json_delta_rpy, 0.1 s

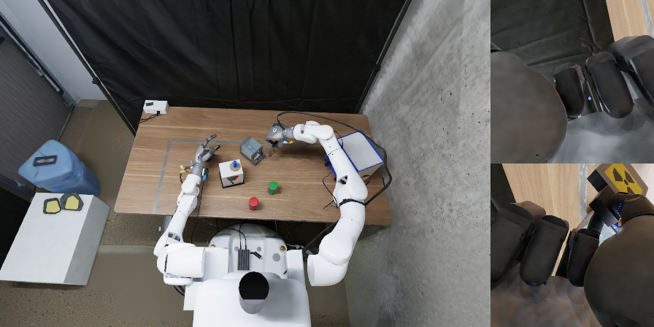R 655 -106 161, 20 -17 -97, -66 -75 0, 12, tips -52 -154 224, -51 -174 223, -27 -140 130, -8 -146 122, 9 -152 116. L 645 193 164, 37 -91 20, 85 25 -46, 96, tips -74 119 217, -79 234 214, -28 152 127, -8 157 118, 9 162 111. Camera -86 39 1314, 47 1 -88, 3 -100 1

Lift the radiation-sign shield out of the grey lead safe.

{"right": {"position": {"x": 1.0, "y": -11.1, "z": -4.2}, "rotation": {"roll": -0.3, "pitch": 0.5, "yaw": -0.1}, "grip": 0.00}}
